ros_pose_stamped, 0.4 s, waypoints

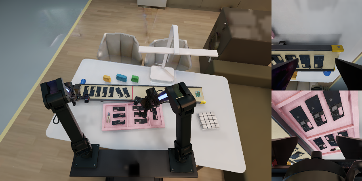R 318 -47 115, 16 41 -90, -94 33 -1, 79. L 380 409 116, 42 1 -91, -1 100 0, 80. Camera -151 -13 1073, 55 2 -84, 4 -100 0
right_pose: {position: {x: 0.3177, y: -0.0466, z: 0.1145}, orientation: {x: -0.563, y: 0.795, z: 0.128, w: 0.188}}
right_gripper: {position: 0.0793}
left_pose: {position: {x: 0.3799, y: 0.4086, z: 0.1163}, orientation: {x: -0.005, y: 0.977, z: 0.002, w: 0.214}}
left_gripper: {position: 0.0799}

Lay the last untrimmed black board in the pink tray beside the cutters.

right_pose: {position: {x: 0.3168, y: -0.0543, z: 0.1161}, orientation: {x: -0.553, y: 0.804, z: 0.122, w: 0.181}}
right_gripper: {position: 0.0803}
left_pose: {position: {x: 0.3799, y: 0.4086, z: 0.1163}, orientation: {x: -0.006, y: 0.977, z: 0.002, w: 0.214}}
left_gripper: {position: 0.0806}
